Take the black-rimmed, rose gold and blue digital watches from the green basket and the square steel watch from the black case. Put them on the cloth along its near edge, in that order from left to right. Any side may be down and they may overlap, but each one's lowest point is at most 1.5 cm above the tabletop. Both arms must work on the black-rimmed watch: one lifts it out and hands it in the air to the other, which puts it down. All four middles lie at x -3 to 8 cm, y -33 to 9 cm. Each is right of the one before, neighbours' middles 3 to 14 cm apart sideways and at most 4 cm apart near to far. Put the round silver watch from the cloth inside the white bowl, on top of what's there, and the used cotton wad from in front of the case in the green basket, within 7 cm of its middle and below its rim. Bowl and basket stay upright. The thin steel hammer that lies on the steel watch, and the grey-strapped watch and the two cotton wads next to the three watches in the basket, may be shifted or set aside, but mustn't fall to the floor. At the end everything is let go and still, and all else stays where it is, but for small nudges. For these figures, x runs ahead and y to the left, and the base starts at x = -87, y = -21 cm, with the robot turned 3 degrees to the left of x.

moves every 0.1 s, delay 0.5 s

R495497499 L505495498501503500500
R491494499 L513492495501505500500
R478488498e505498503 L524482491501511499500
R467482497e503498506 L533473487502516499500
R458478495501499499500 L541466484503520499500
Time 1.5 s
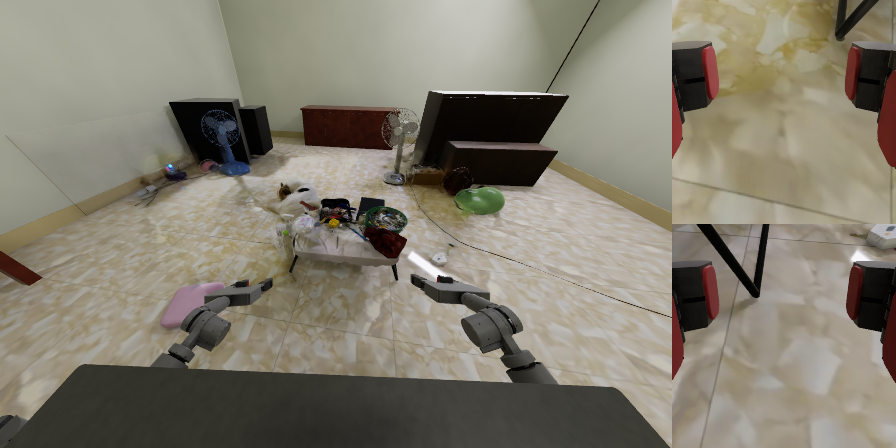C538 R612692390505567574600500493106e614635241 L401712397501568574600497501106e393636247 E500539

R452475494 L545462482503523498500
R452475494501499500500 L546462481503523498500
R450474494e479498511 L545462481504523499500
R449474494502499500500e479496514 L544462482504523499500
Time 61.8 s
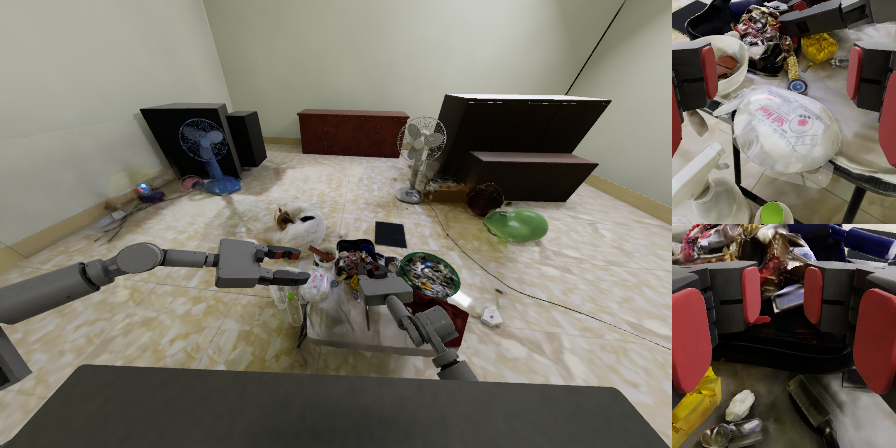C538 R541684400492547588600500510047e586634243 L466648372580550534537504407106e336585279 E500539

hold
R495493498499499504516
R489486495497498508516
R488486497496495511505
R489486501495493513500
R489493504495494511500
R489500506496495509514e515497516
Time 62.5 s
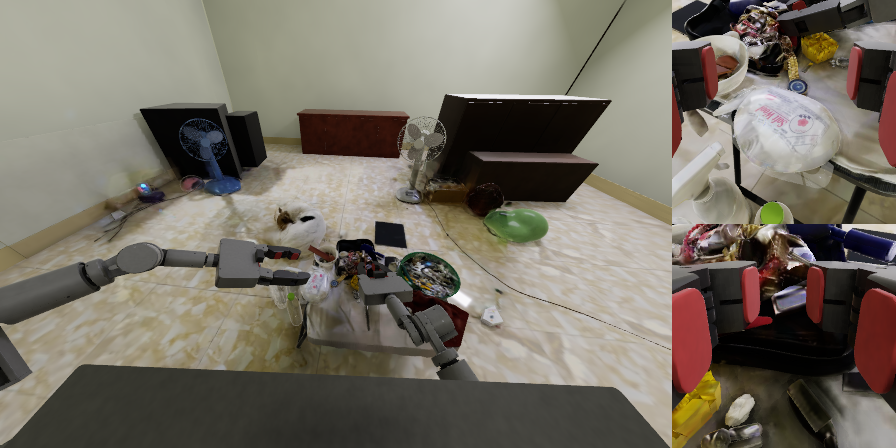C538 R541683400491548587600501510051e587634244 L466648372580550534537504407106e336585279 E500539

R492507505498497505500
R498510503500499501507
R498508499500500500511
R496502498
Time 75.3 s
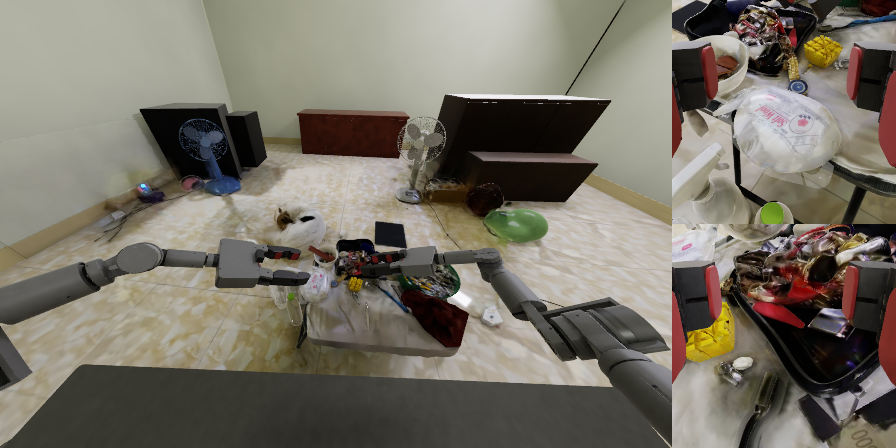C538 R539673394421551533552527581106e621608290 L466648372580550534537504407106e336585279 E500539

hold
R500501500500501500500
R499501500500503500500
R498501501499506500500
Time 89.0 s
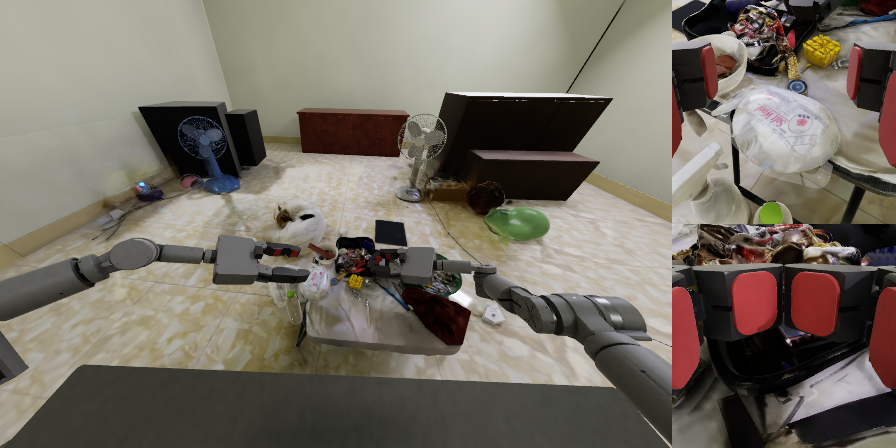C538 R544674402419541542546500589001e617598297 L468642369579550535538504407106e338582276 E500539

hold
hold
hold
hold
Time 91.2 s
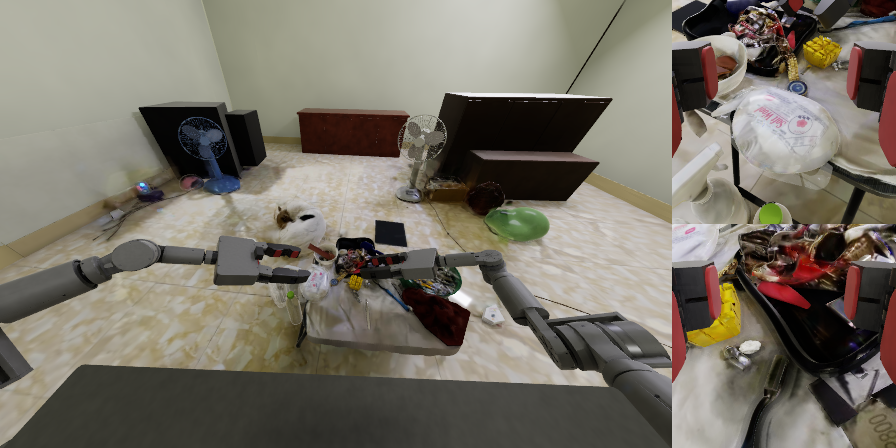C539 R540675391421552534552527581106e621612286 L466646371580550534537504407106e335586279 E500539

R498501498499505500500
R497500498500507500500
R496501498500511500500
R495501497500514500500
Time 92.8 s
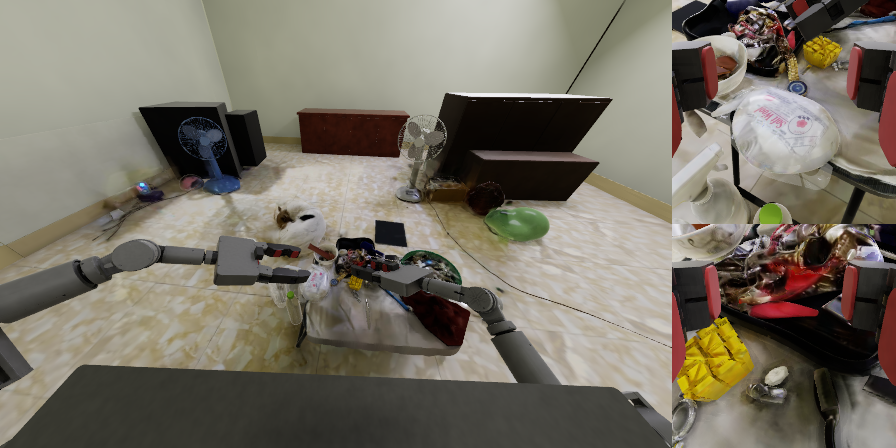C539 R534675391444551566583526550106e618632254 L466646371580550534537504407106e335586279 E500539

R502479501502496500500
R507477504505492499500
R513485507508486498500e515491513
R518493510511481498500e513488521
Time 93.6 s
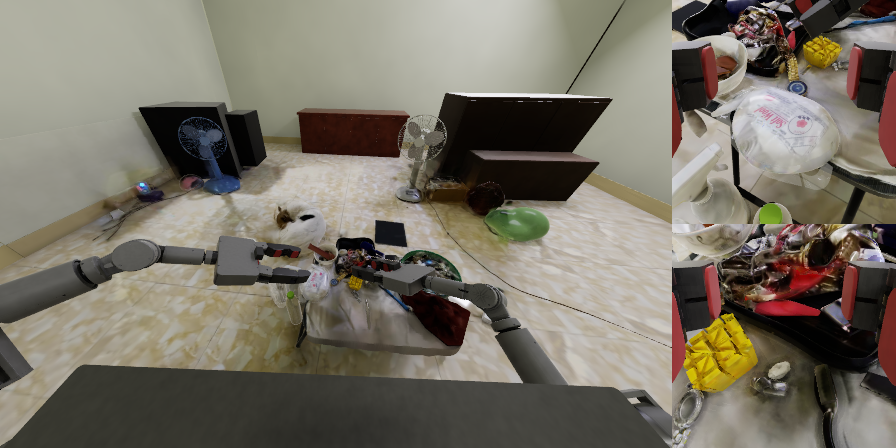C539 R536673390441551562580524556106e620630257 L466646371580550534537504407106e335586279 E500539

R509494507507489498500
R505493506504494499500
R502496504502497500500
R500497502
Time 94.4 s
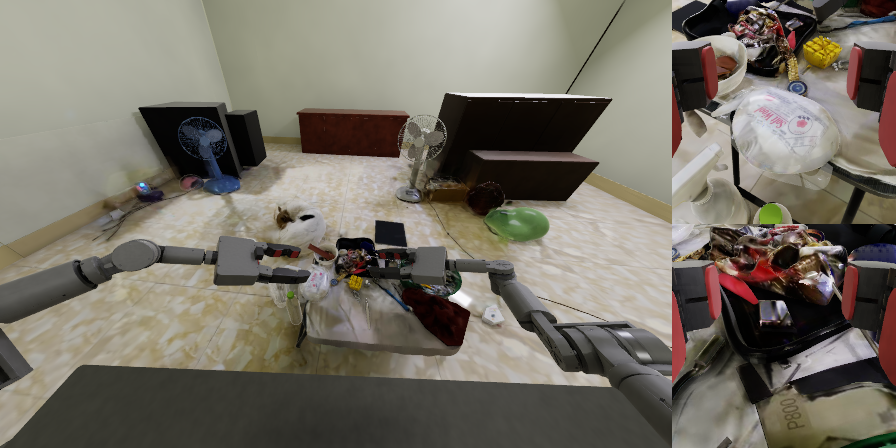C539 R551674397421545542547501588106e623612285 L466646371580550534537504407106e335586279 E500539

hold
hold
hold
hold
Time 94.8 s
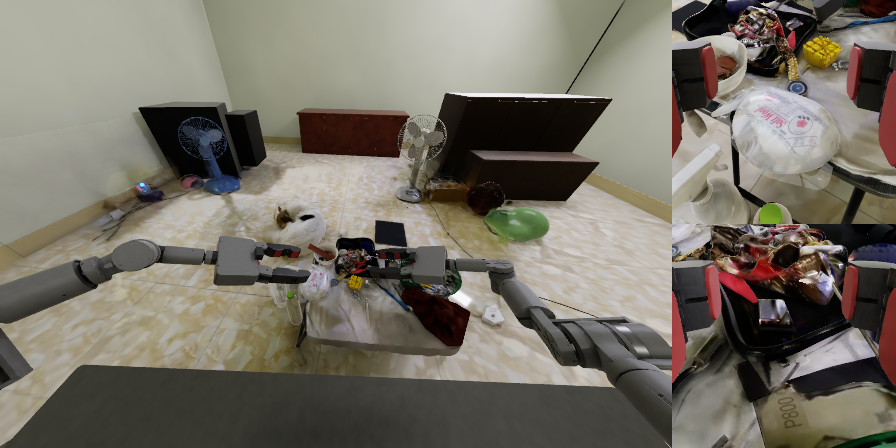C539 R551674397421545541547501588106e623610287 L466646371580550534537504407106e335586279 E500539

R496499497498501500500
R493498494496501500500
R486496486491501501500
R479494480487501501500
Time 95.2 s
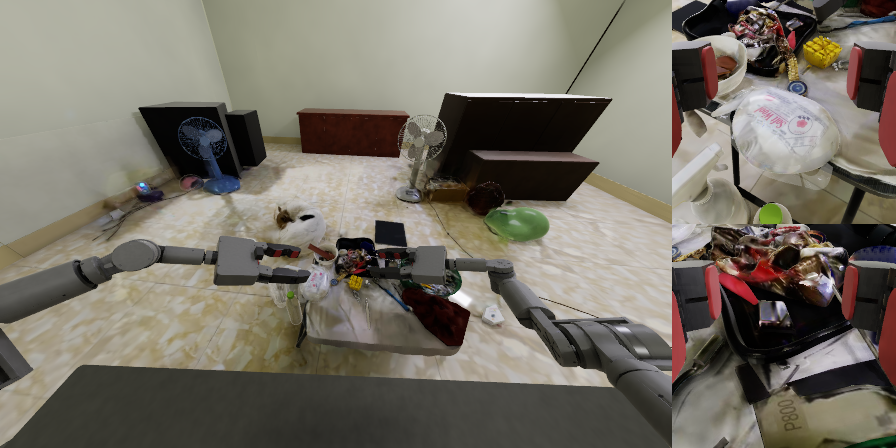C539 R550674397421545541546501589106e623611287 L466646371580550534537504407106e335586279 E500539

R476494477485502501500
R476494477485502501500
R484501485490501501500
R490507491494500501500
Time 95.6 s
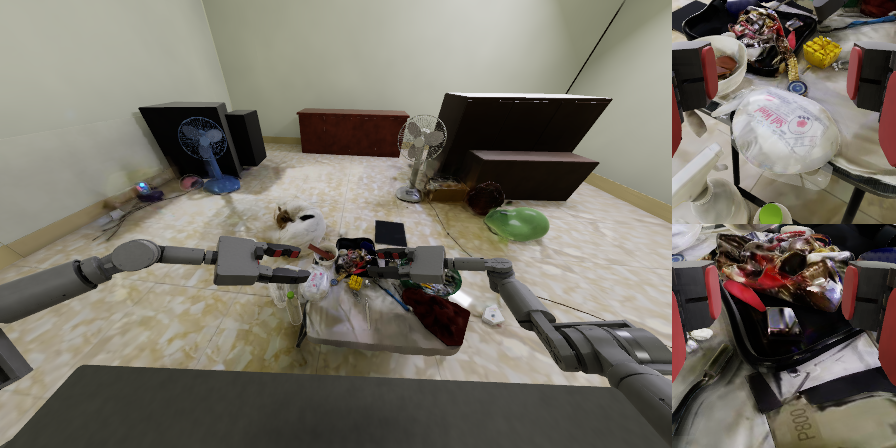C539 R548672395421546540548505588106e623612285 L466646371580550534537504407106e335586279 E500539

R495510496
R498512498
R499511499
R500510500
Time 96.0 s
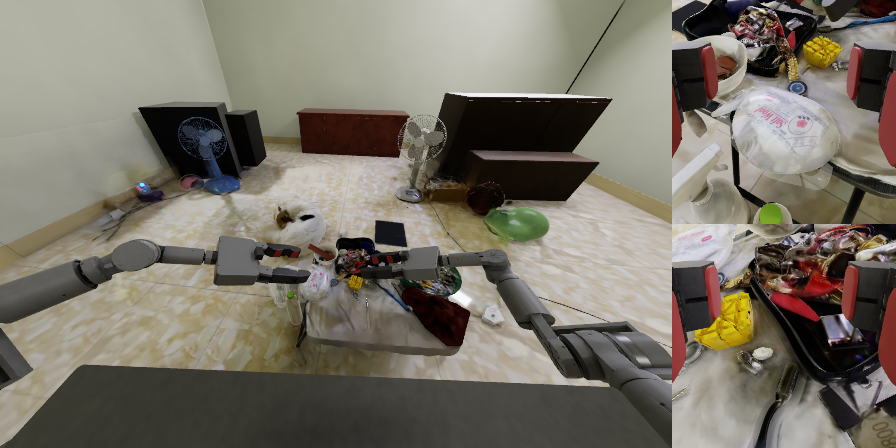C539 R538670388420551533550524583106e623614283 L466646371580550534537504407106e335586279 E500539

R500505500
Re495501499
R500501501500502500500e496504496
hold
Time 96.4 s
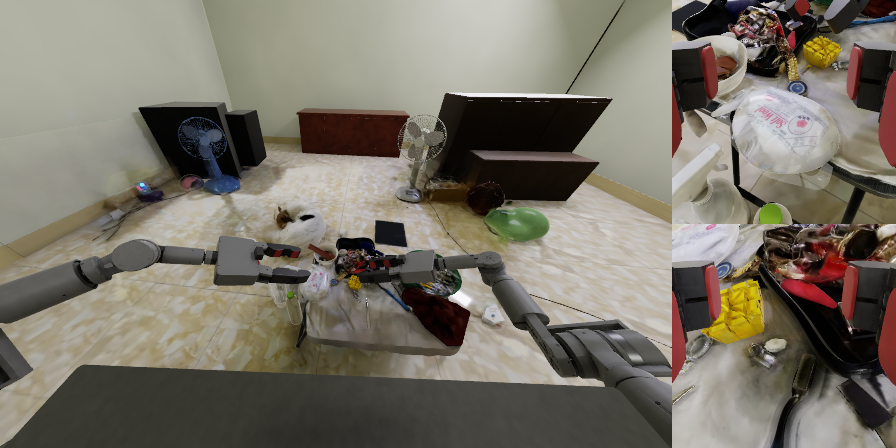C539 R537675386420552531550528582106e621614284 L466646371580550534537504407106e335586279 E500539

R500502502499504500500
R499501505499507500500
R498501507500510500500
R498501508500512499500
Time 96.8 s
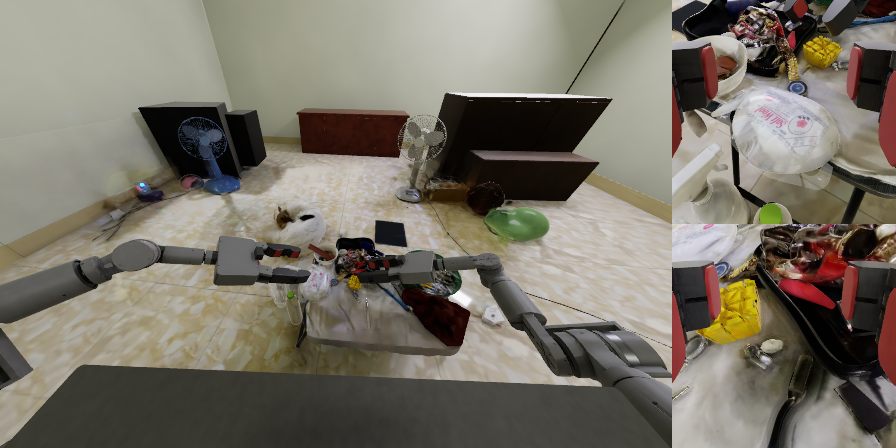C539 R536675386420551532550527582106e619615284 L466646371580550534537504407106e335586279 E500539

R498502508500512499500
R498502509500512500500
R499501508500510500500
R500500506500509500500
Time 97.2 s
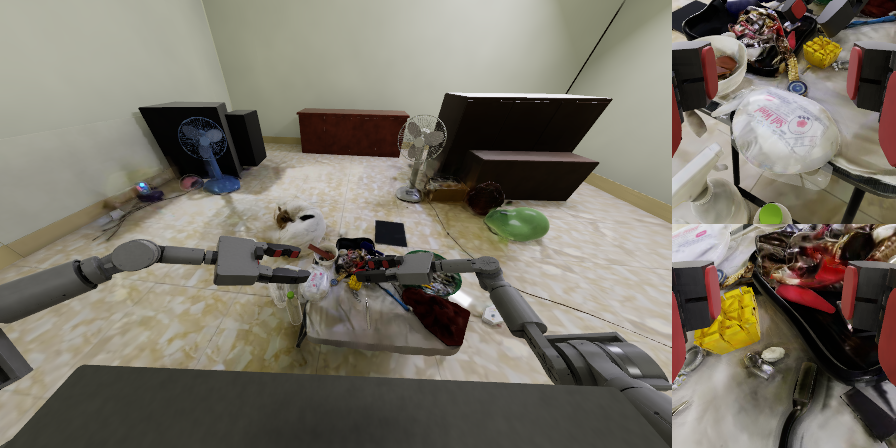C539 R535675388422550537555528579106e619619279 L466646371580550534537504407106e335586279 E500539

R501500505500506500500
R502500503500504500500
R502499502e494503496
R502500501e495502497
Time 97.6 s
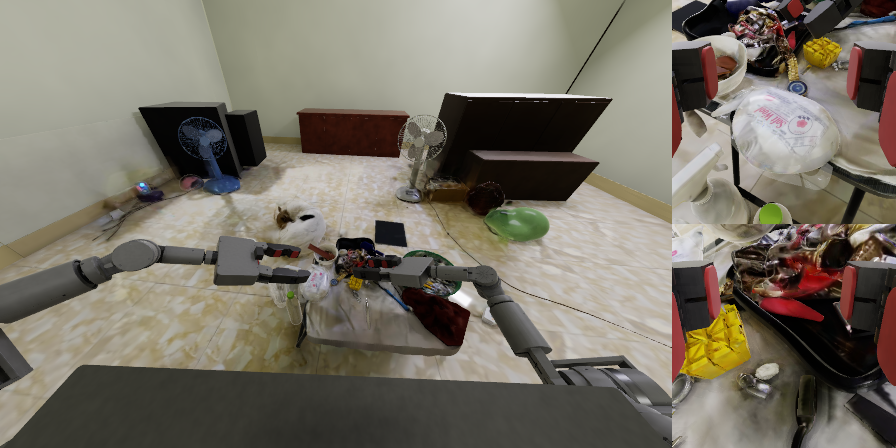C539 R534675391429551549567527569105e619625269 L466646371580550534537504407106e335586279 E500539

R502493501
R502485501
R508483503503497499500
R515483507507493499500
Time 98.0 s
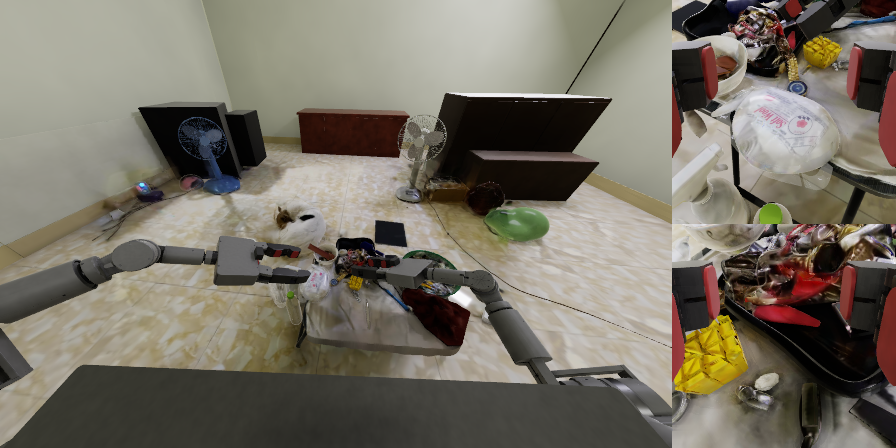C539 R533675393433551554572528564106e618627266 L466646371580550534537504407106e335586279 E500539

R524492512512488498500
R531499516516484498500
R529500516516484498500
R526499514514486499500
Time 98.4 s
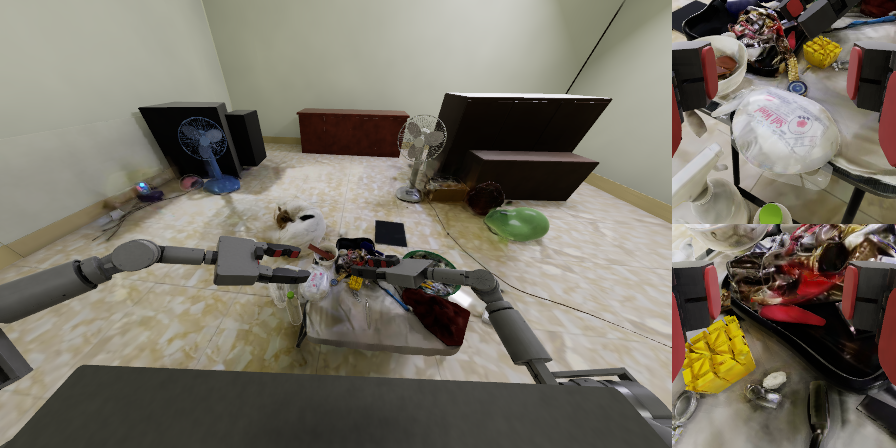C539 R533674391432551553571528564106e617627266 L466646371580550534537504407106e335586279 E500539

R517497510510490500500
R510496506506494500500
R502496503503497500500
R499497501
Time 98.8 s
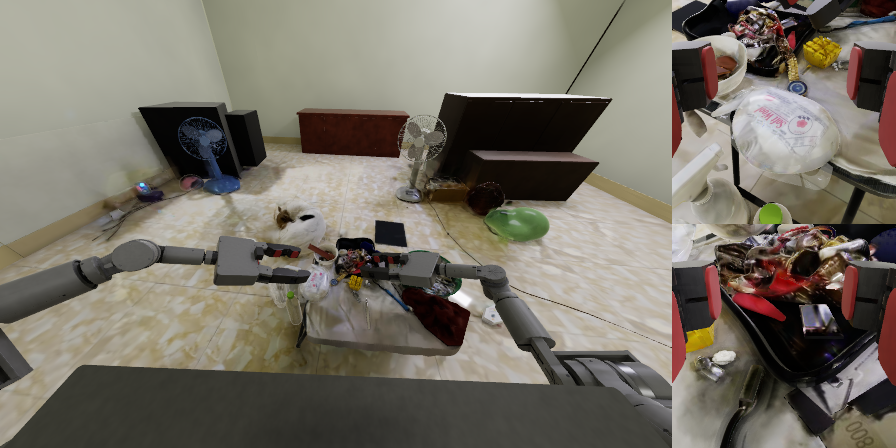C539 R544675395425546547558512581106e621620275 L466646371580550534537504407106e335586279 E500539

R498498500
hold
hold
hold
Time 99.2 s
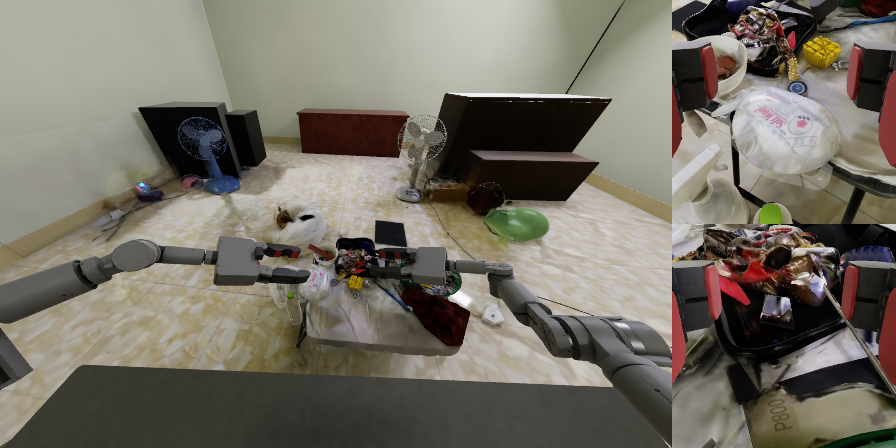C539 R552674399420542543547501588106e621608290 L466646371580550534537504407106e335586279 E500539

hold
R497503500500500500460e497495504
R495506500500499501460e492482515
R495508499500498501494
R496506501
R495508501501499502492e496504509 Le498509500
R494508500e497509508
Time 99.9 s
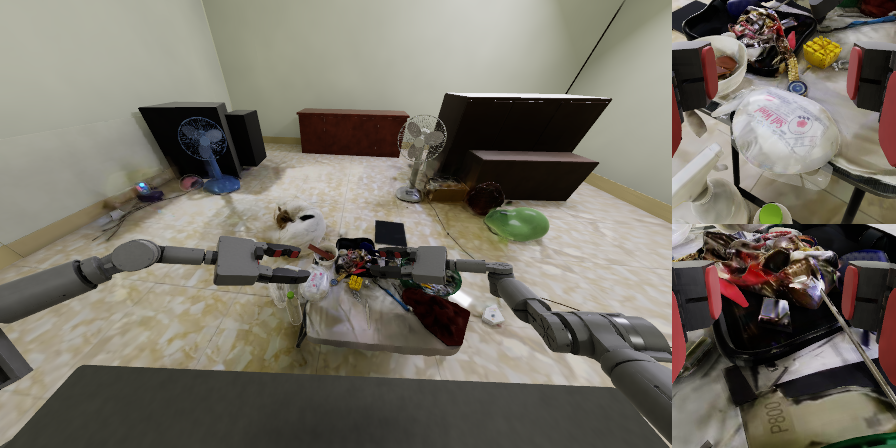C539 R551674399419541543547500588080e620605292 L466646371580550534537504407106e335586279 E500539

R491509501500498501511e492511506
R491507502e495512507 L500496500e497510501
R490506504500499501510 L500496500
R490506504 L500497499
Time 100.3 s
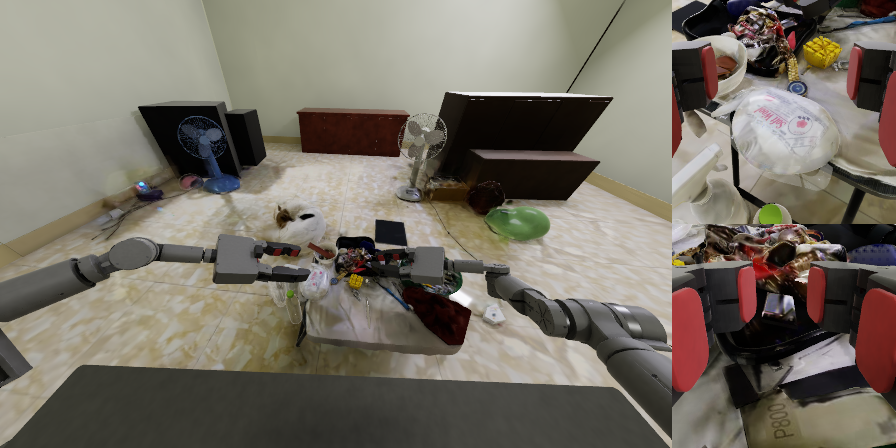C538 R551672398418540540544501590046e622598296 L468641369580550535538504408106e338583276 E500539

R490505504 L499494500
R491505504500499501512 L500494500
R494506503 L500497500
R497505501 L500496499
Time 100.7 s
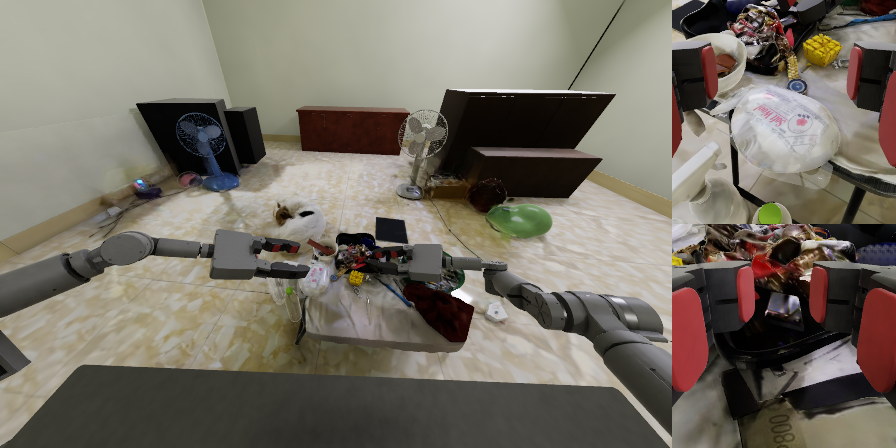C539 R546672405417539540544501590054e618598304 L467639376580550534537504407106e335584284 E500539

R499505500500500500511e500506500 L500497500
L500495500
L500496500
L500497499
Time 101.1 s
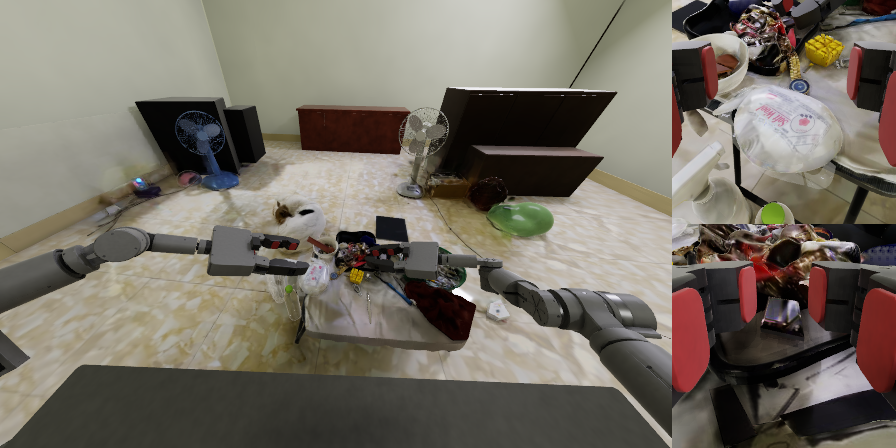C538 R542668403417538541545501589045e614595301 L465634374580550533536504407106e333581283 E500539

L500498500
R500501500500500500507
hold
hold
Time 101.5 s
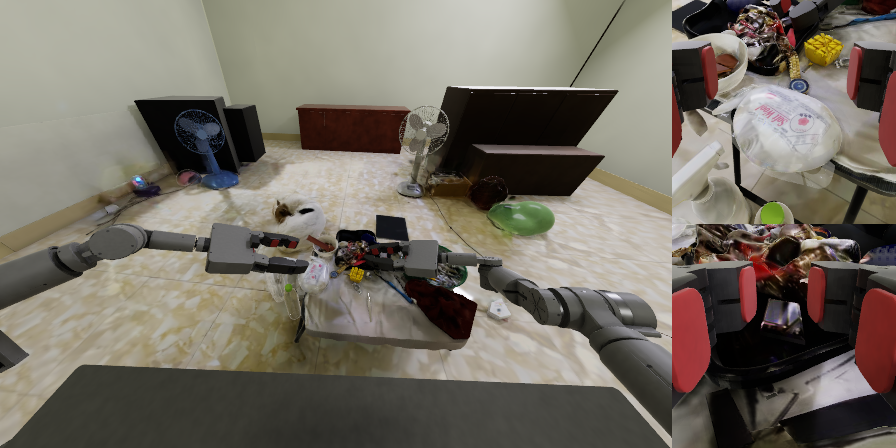C539 R538671401416537540544501590052e612599299 L462636369580550534537504407106e331584278 E500539

R500501500500500500506
hold
hold
R500501500500500500505
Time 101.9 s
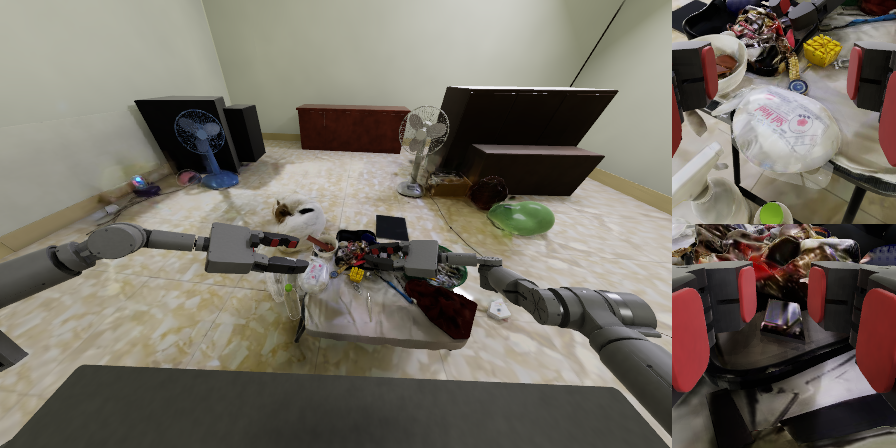C539 R538671401416537540544501590047e612599299 L462635369580550534537504407106e331584278 E500539

hold
hold
hold
R500501500500500500507
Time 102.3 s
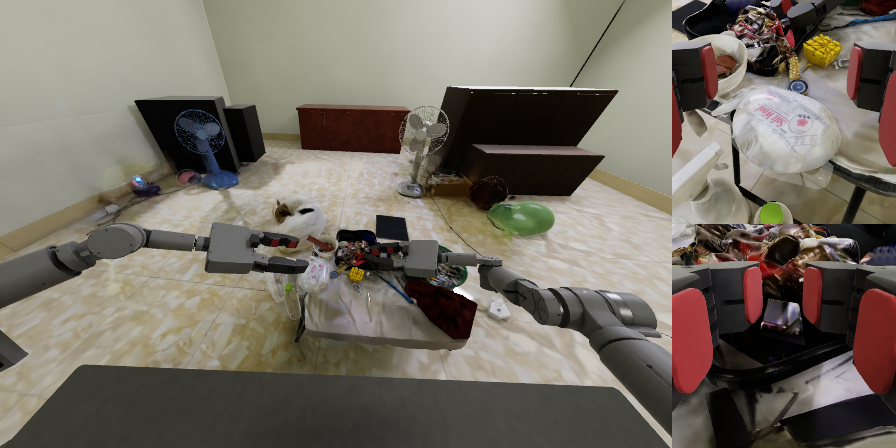C539 R538671401416537540544501590046e612599299 L462635369580550534537504407106e331583278 E500539

hold
hold
R500501500500500500509
hold
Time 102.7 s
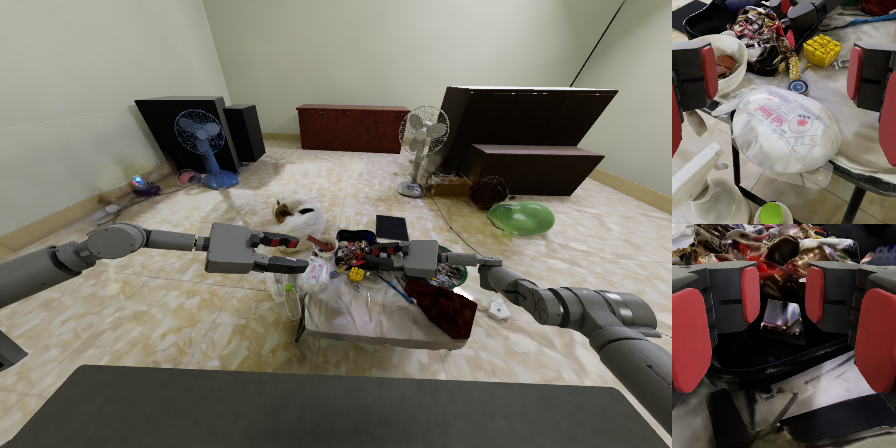C539 R538671401416537540544501590050e612599299 L462635369580550534537504407106e331583278 E500539

hold
R500500500500500500510
hold
hold
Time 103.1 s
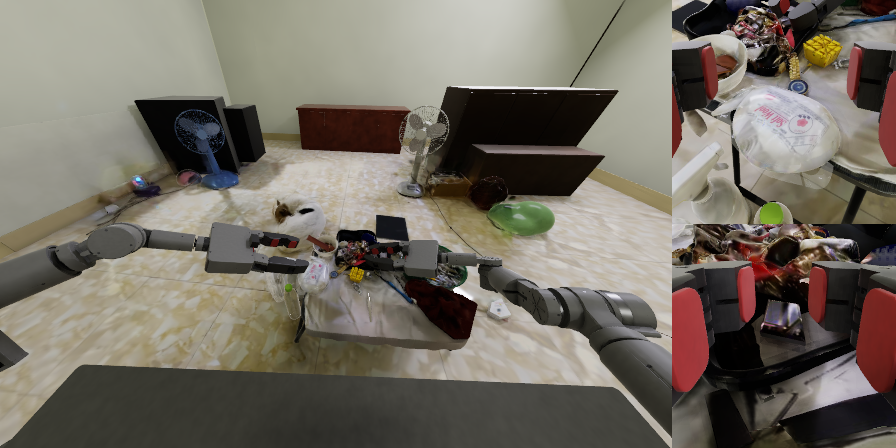C539 R538671401416537540544501590051e612599299 L462635369580550534537504407106e331583278 E500539

R500501500500500500509
R500501500500500500507
hold
R501501500500500500506
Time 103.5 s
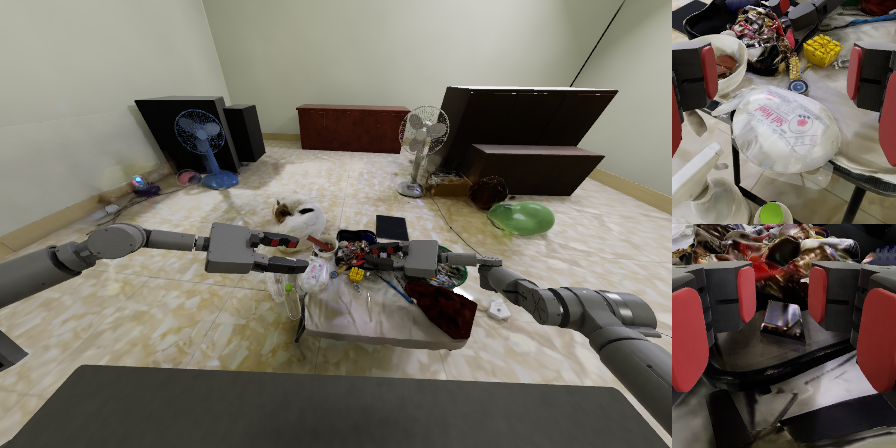C539 R538671401416537540544501590045e612599299 L462635369580550534537504407106e331583278 E500539

R500501500500500500506
hold
hold
R501500500500500500514
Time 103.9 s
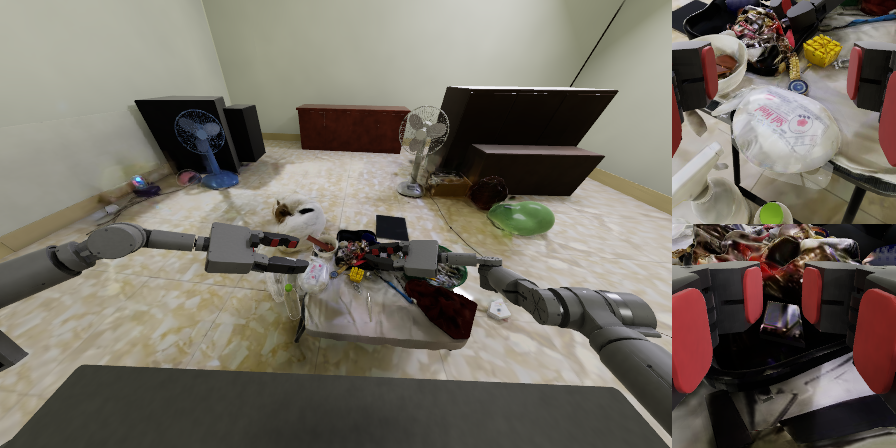C539 R538671401416537540544501590044e612599299 L462635369580550534537504407106e331583278 E500539

hold
hold
R500501500500500500510
R500500500500500500505
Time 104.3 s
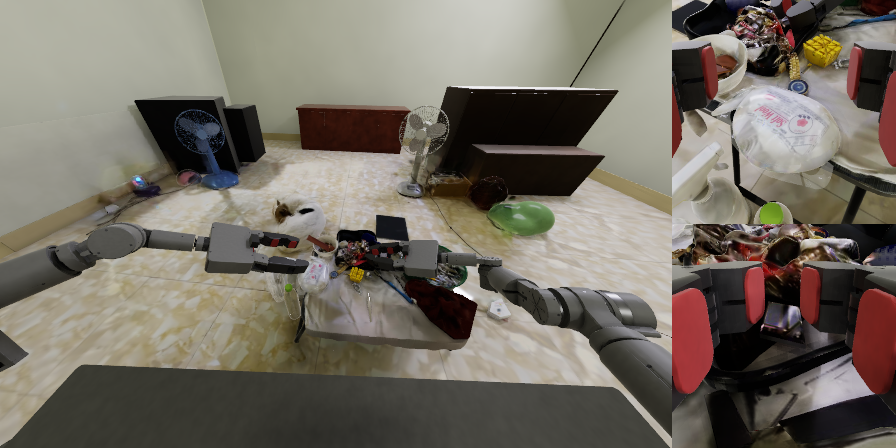C539 R538671401416537540544501590046e612599299 L462635369580550534537504407106e331583278 E500539

hold
R499501500500500500507
R500501500500500500508
hold
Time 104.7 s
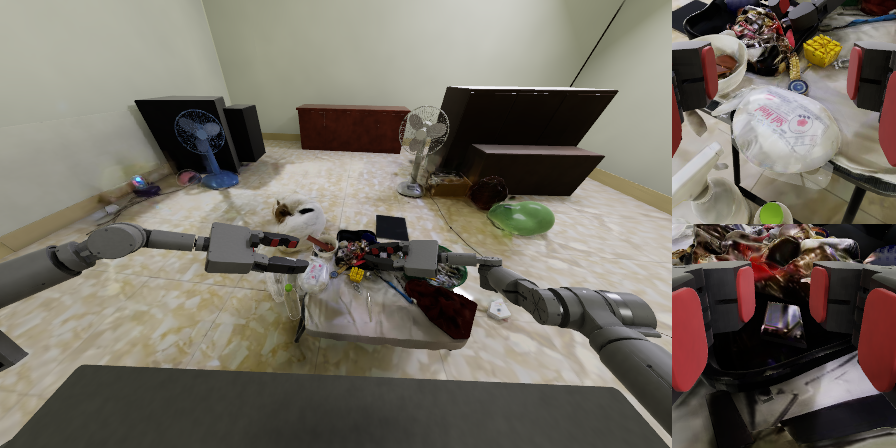C539 R538670401416537540544501590053e612599299 L462635369580550534537504407106e331583278 E500539

hold
R500501500500500500514
hold
hold
